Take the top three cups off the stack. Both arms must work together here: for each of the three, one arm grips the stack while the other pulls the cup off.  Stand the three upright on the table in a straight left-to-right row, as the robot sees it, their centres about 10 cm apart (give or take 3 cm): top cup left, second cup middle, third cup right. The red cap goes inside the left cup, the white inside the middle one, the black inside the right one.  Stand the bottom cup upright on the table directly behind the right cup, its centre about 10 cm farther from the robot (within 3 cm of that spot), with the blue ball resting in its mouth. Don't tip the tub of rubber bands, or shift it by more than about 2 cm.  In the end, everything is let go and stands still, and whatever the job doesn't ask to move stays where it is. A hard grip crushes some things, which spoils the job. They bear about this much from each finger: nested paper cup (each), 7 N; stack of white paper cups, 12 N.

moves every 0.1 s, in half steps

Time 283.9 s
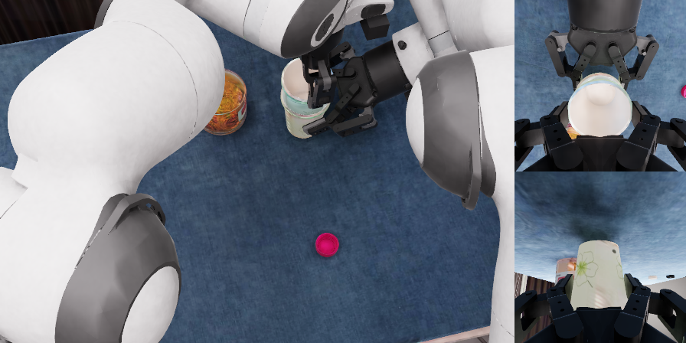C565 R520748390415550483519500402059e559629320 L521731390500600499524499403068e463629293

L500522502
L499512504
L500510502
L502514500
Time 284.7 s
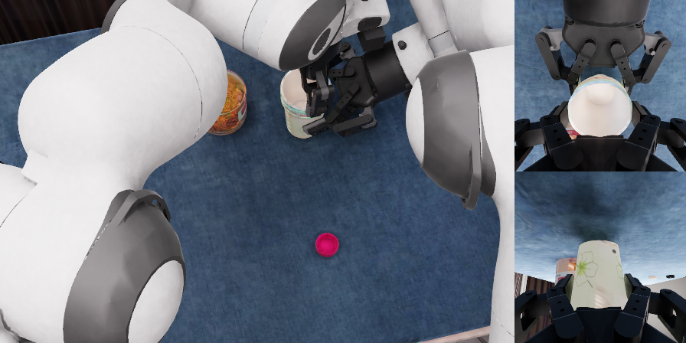C565 R520748390415550483519500402059e559629320 L521736390500600499524499403068e464631294

L502508500
hold
L502500502502500500516
L500500502502500500516
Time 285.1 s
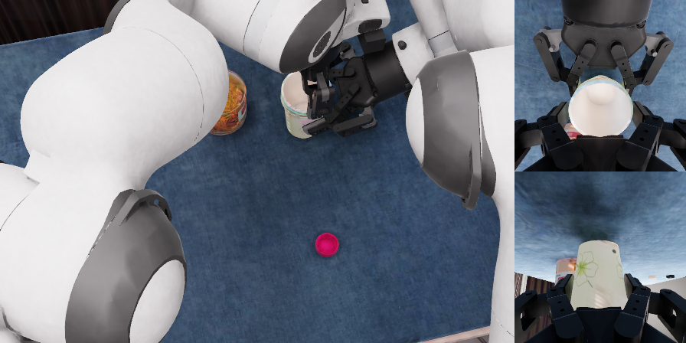C565 R520748390415550483519500402059e559629320 L521737391500600500524500403077e464632294

L500500500500500500513
hold
L500494500
L500490500
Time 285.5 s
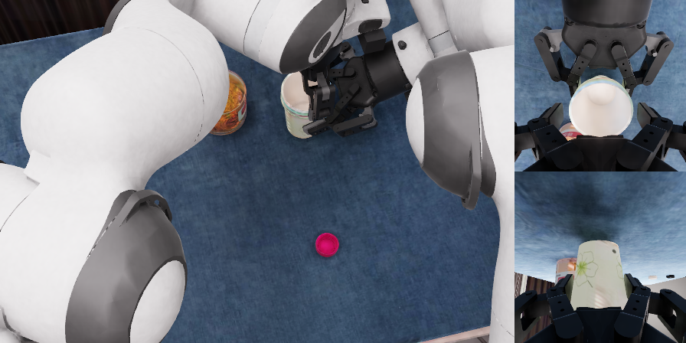C565 R520748390415550483519500402059e559629320 L521736391499600500524500403085e464632294

L500492500
hold
hold
hold
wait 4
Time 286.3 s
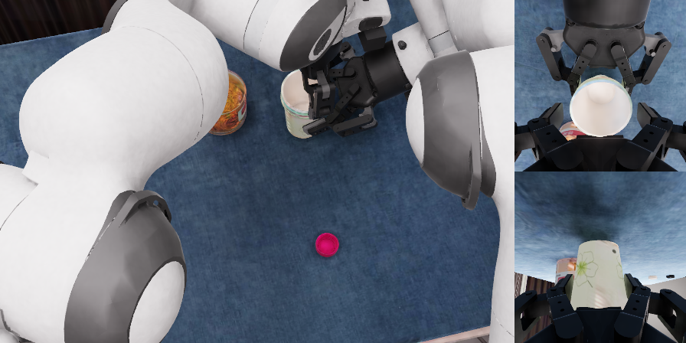C565 R520748390415550483519500402059e559629320 L521735391500600500524500403085e464631294

L500498500500500500483
L500498498500500500483
L500498498500500500487
hold
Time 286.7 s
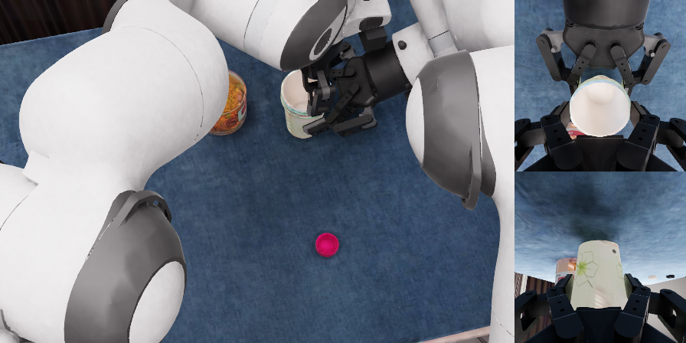C565 R520748390415550483519500402059e559629320 L521735391500600500524500403067e464631294

hold
L500496498
L500486498
L500476500
L500464500
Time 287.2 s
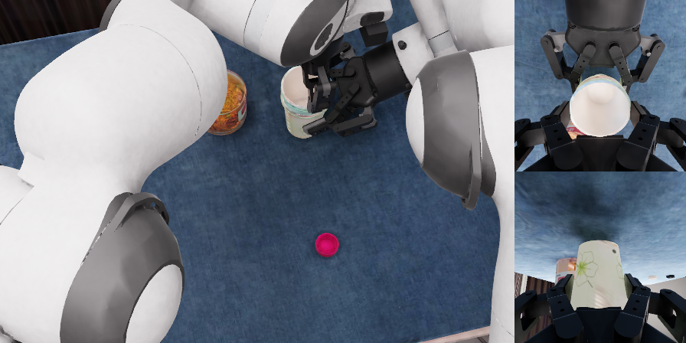C565 R520748390415550483519500402059e559629320 L521732390500600500524500403067e464630293

L500460500
L500466500
L500474500
L500490500
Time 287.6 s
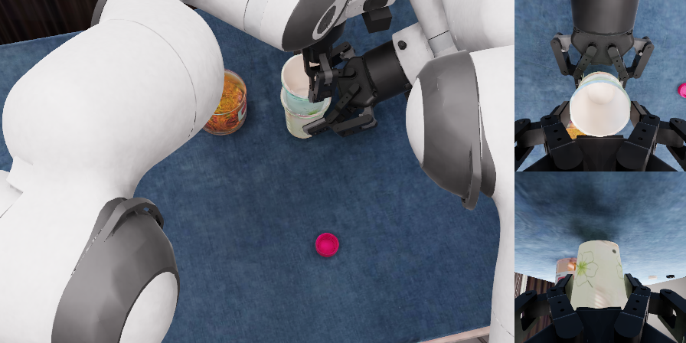C565 R520748390415550483519500402059e559629320 L521725390499600500524500403067e463628291

hold
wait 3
R500506500
R500510500
R500516500
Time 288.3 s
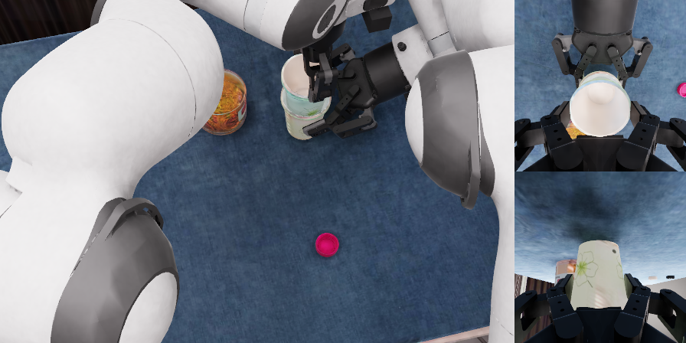C565 R520750390415550483519499402059e559629321 L521725390499600500524500403067e463628291

R500514502
R500508502
hold
R498500500500500500526
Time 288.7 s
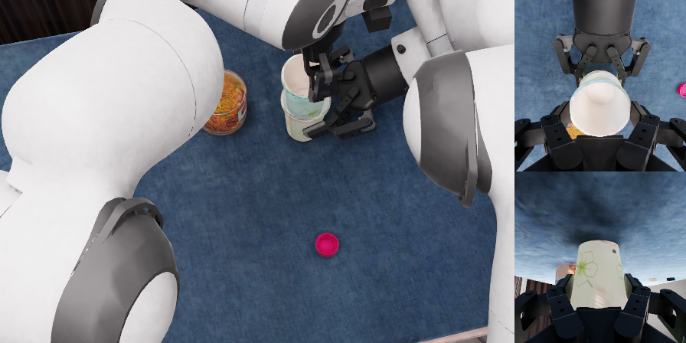C565 R520751390415550483519499402061e559630321 L521725390500600500524500403067e463628291

R498500500500500500526
R500500500500500500523
R500500500500500500513
R500480500
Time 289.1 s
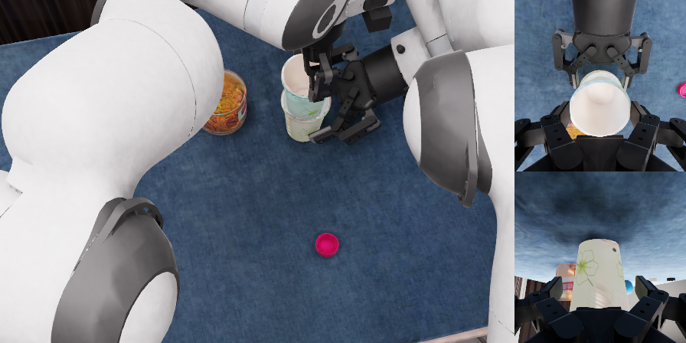C565 R520751390415550483519500402085e559630321 L521725390500600500524500403067e463628291

R500458498
R501440496
R501438494
R501454496
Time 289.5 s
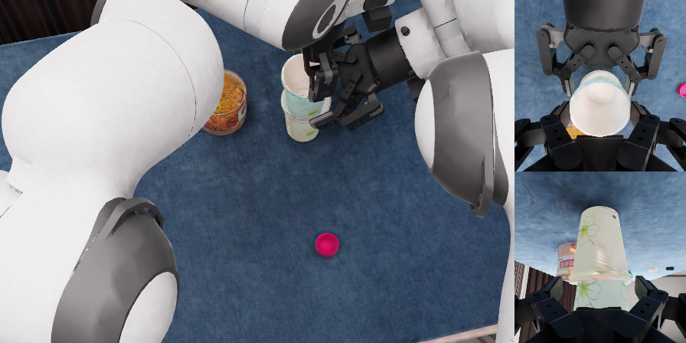C565 R519739390415550483519500402085e560624316 L521725390500600500524500403067e463628291

R501464496
R501482496
R501494496
R503502497
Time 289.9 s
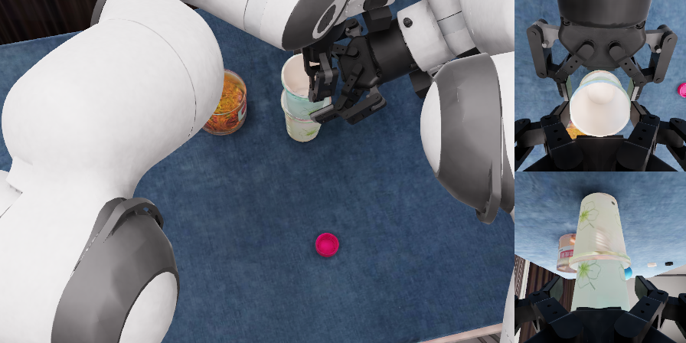C565 R519736390415550483519500402085e560622314 L521725390500600500524500403067e463628291

hold
hold
hold
hold
